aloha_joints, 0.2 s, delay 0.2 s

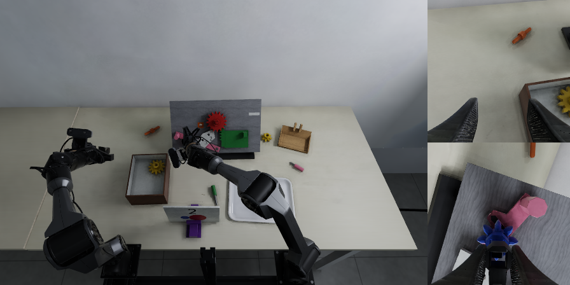R joints 58 128 -99 -43 32 -33, 431 94 135, 69 25 -67, 60 31 74, 25. L joints 31 74 -52 -41 45 62, 321 393 239, 71 -8 -70, -11 -99 0, 47. Camera -168 -41 1030, 56 3 -83, 4 -100 -1
[0.533, 1.283, -0.902, -0.713, 0.777, 1.084, 0.48, 1.016, 2.230, -1.726, -0.756, 0.556, -0.580, 0.25]

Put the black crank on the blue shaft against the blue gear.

[0.533, 1.283, -0.902, -0.713, 0.777, 1.084, 0.48, 1.010, 2.286, -1.794, -0.754, 0.591, -0.596, 0.00]
